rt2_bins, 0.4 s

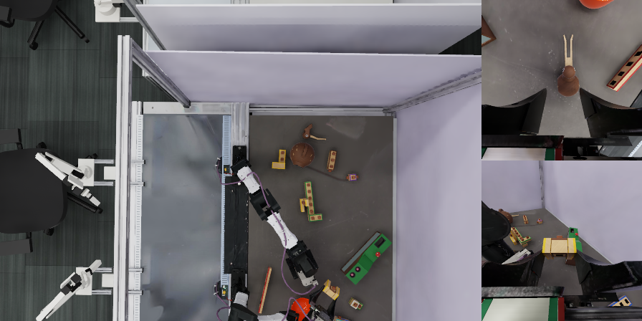R 399 -240 258, 58 81 5, 80 -59 12, 63. L 296 -153 77, 21 -56 -80, -92 -39 4, 71. Camera 56 289 2009, -3 2 -100, 100 1 -3

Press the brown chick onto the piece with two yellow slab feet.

0 126 127 126 127 128 127 193 122 126 125 140 126 130 52
